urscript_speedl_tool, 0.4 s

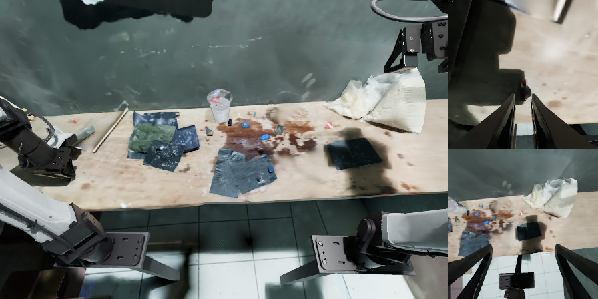R 358 239 356, 2 87 49, 100 0 -4, 98. L -493 537 304, 2 100 -1, 100 -2 -1, 27. Camera 559, -3 81 58, 100 3 0

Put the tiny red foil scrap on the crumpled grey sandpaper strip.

speedl(in_tool([0.000, 0.000, 0.000, 0.00, 0.00, 0.00]), a=5) # right
rq_move(0) # right
speedl(in_tool([-0.002, -0.002, 0.021, 0.00, 0.00, 0.00]), a=5) # left
rq_move(185) # left
